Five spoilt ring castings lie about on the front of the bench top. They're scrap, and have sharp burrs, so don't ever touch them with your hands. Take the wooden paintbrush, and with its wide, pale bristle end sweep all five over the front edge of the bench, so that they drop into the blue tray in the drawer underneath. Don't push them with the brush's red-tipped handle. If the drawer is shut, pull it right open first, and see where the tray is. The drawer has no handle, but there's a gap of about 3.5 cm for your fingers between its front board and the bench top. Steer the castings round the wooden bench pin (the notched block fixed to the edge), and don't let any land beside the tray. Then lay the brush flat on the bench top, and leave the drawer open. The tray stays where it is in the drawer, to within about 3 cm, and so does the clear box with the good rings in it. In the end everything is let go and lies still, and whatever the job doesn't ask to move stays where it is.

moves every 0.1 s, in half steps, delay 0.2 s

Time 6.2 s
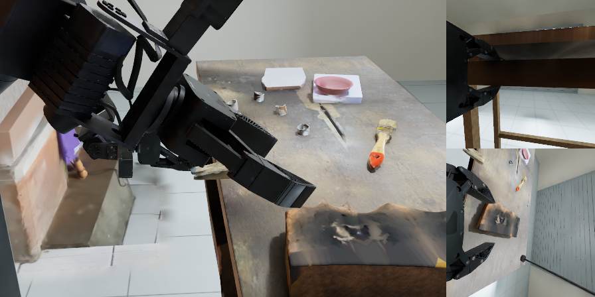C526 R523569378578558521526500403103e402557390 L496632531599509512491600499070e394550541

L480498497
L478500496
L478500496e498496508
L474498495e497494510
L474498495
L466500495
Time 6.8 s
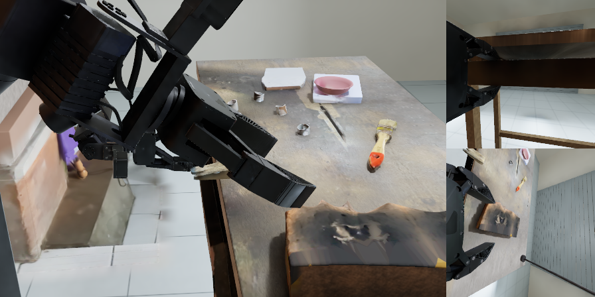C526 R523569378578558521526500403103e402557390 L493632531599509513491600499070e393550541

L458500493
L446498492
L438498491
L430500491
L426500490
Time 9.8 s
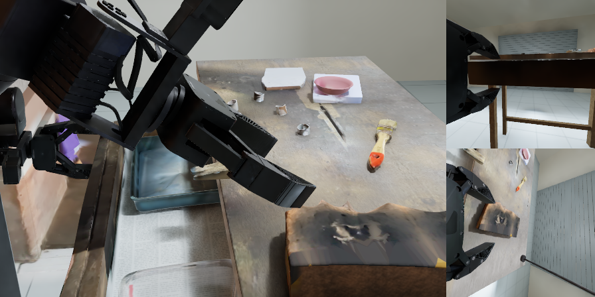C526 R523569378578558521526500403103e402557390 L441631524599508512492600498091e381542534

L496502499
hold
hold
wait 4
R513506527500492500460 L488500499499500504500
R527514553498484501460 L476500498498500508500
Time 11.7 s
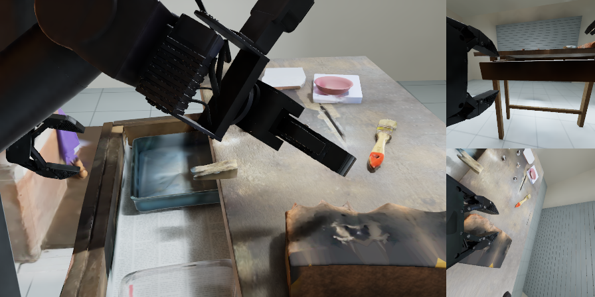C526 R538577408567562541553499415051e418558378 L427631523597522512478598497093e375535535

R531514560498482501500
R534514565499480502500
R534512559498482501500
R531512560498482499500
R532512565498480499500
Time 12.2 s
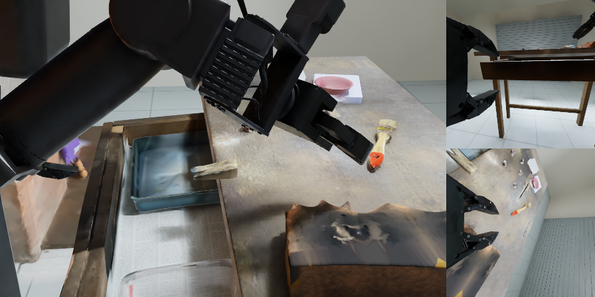C526 R546581423558564550566499425051e432558376 L427632522597522512478597497093e375534535

R531514560498482501500
R534512559498482501500
R533514563498480501500
R532512558498482501500
R533512561499482502500
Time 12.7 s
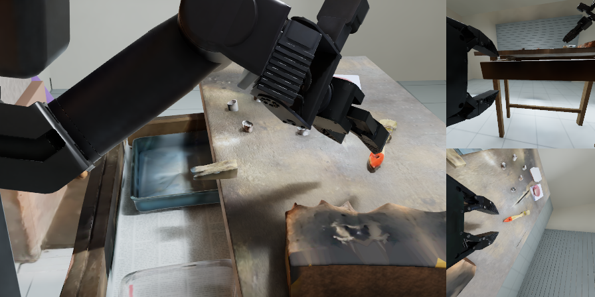C526 R553585438549565558578499437051e446557378 L427632522597523512478597497093e375534535

R534512563499482502500
R531512560498482501500
R531512560498482499500
R533512561498482499500
R530512556498484501500e559476520
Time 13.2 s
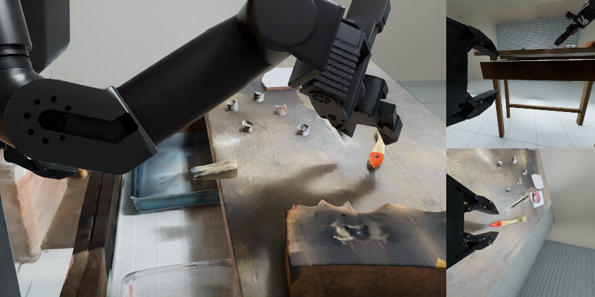C526 R561589454538566565587499450051e460554382 L427632523597523512478597497093e375534535

R522506535498490501500e541480509
R518504526498492499500
R515506529500492500500
R512506530499492502500
R512504524498494501500
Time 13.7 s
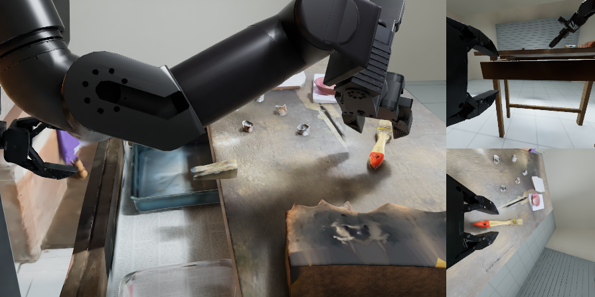C526 R566592463531567567591499459051e470550386 L427632523597523512478597497093e375534536

R511502520498494499500
R508502515e519484497
R508502510500496500500e519484493
R507502506
R506504508498496499500
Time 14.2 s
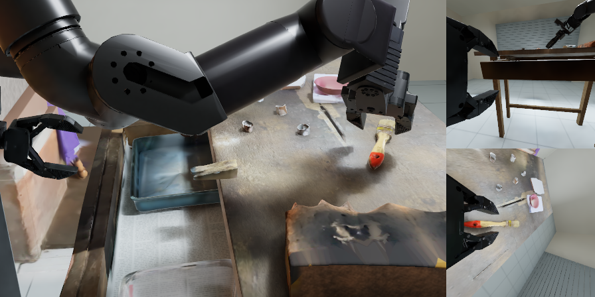C526 R568592468527568568593500463051e474547389 L427632523597523512478597497093e375534536

R505504512
R505502512
R502500507
Re508492494
Re507492491
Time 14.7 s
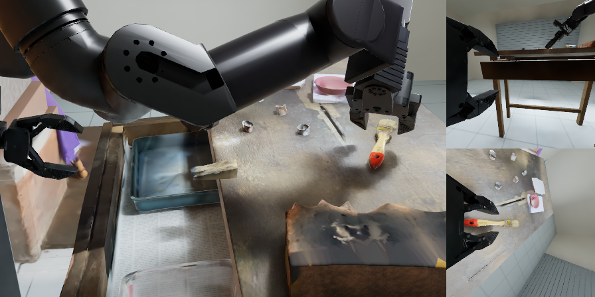C526 R569593470526568568594500465051e477545389 L427632523597523512478597497093e375534536

R503500497
hold
hold
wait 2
R503514505500498500486
R506526510500498500486
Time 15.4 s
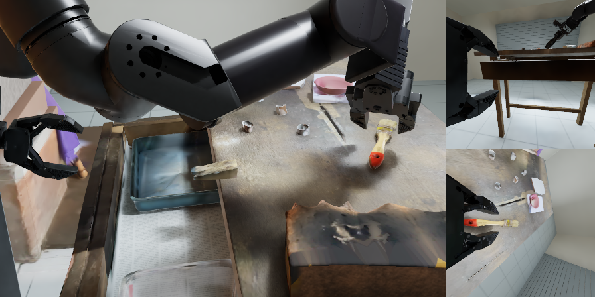C526 R569593470526568568594499465051e477545389 L427632523597523512478597497093e375534536

R503528511499500502489
R502516509
R502512507
R503512505e507492496
R503514505e508490494
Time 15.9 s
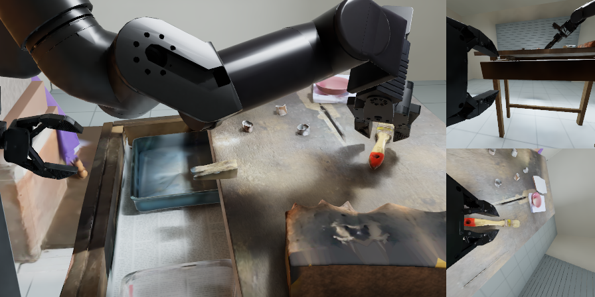C526 R570598472525568569594500466037e478544391 L427632523597523512478597497093e375534536

R504512501
R503512503
R501512504
R500510506
R501506504
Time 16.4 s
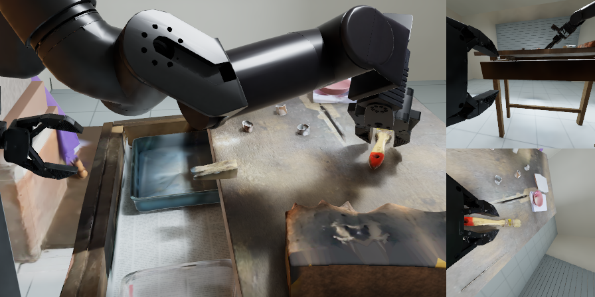C526 R571601473525568568594500466037e480543391 L427632523597523512478597497093e375534536

R501502502500500500463e506492493
R502500501500500500463e507492491
R501502496500500500473
R501502498500500500483
R501502498500500500483
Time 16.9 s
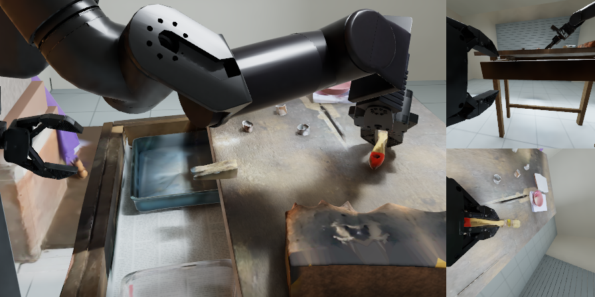C526 R571601474525568569594500466018e480542391 L427632523597523512478597497093e375534536

R501502498500500500483
hold
R498500499
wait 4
R489472493
R478442483498498499490
R466436487498494499490
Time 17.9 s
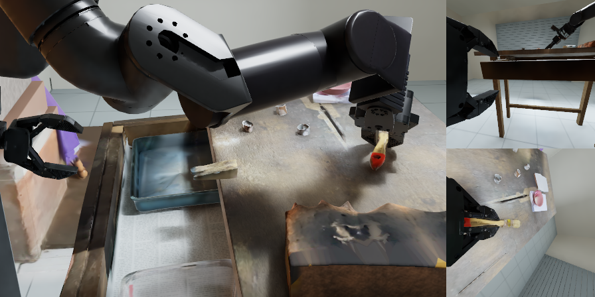C526 R570601473525569568594500465018e480542389 L427632523597523512478597497093e375534536

R457446490498492499490
R443468497496490499490
R436482499494488500490
R431492504493488502490
R432492504494488500490
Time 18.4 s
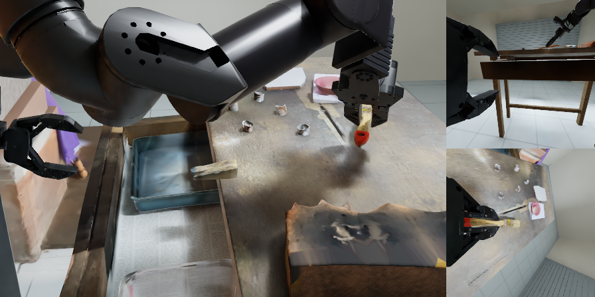C526 R558590470520572567596499472018e477542380 L427632523597523512478597497093e375534536

R431492504496486501490
R431492504496486501490
R431492504494488500490
R430492506493488502490
R458494503496492501490
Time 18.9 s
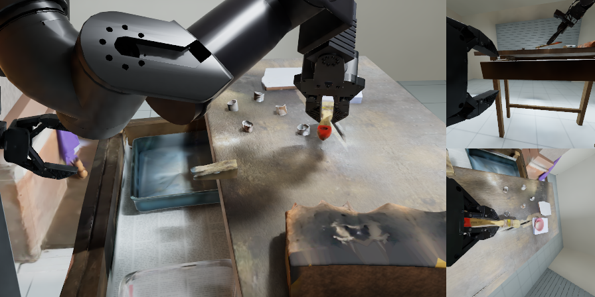C526 R541588470513576564598499482018e473542374 L427632523597523512478597497093e375534536

R466494503498492499490
R460494502498492501490
R458494503496492501490
R474496503
R480494505
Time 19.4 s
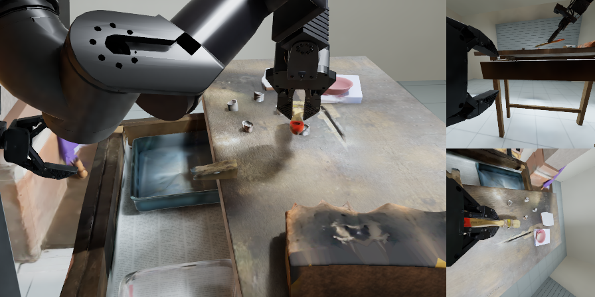C526 R530587470507578562599500489018e471541371 L427632523597523512478597497093e375534536

R481494503498496499490
R479496502
R483496502e494504500
R487496503500496500490
R487496503
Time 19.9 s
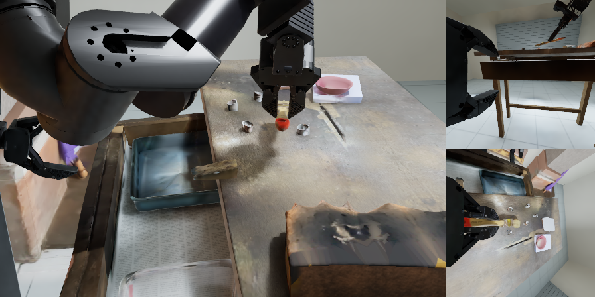C526 R525587471506579561600499491018e471541370 L427632523597523512478597497093e375534536

R491494502
R489496503498498499490
R489496503
R495496503
R501496502
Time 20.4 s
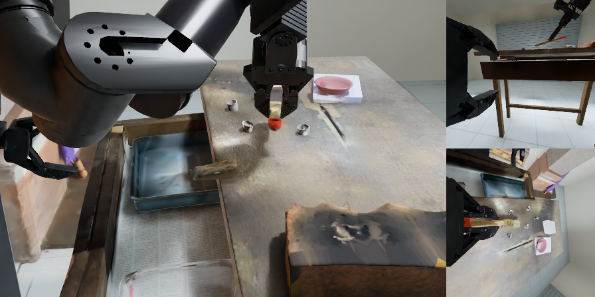C526 R522587471504580560600501493018e470541370 L427632523597523512478597497093e375534536

R501496502
R501496502
R501496502
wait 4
R497520503
R495542505
R487558503
R487560503
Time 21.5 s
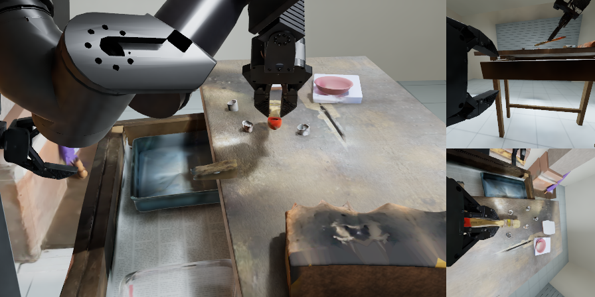C526 R522589472505580560600499493018e469542370 L427632523597523512478597497093e375534536

R477538502
R465516501
R446502502
R434504500
R425504502
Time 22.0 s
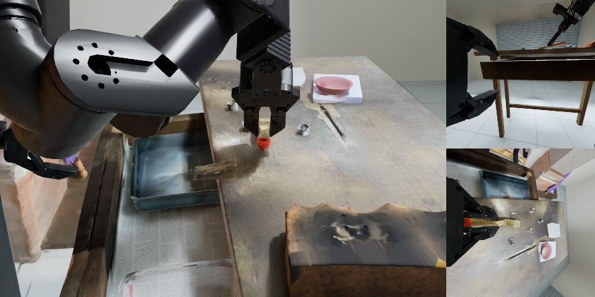C526 R516596472505580560600499493018e464545369 L427632523597523512478597497093e375534536

R423504500
R427504501
R438504500
R450504501
R479474500
